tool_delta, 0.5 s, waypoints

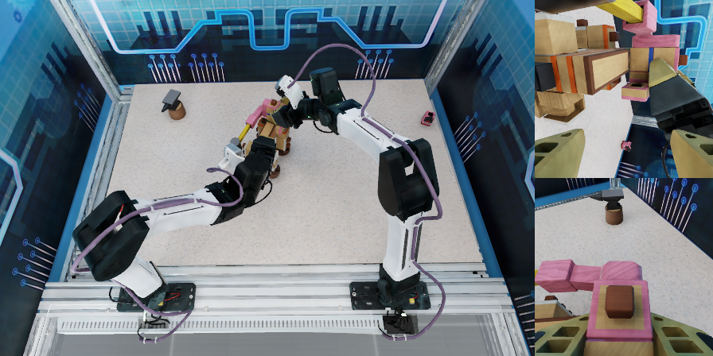R 12 744 646, -77 49 42, 48 1 88, 31. L -16 749 511, 27 32 91, 16 -95 28, 59. Camera 933, -2 87 49, 100 2 0

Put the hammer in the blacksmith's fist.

R498501500500498501527 L499500500500500501516
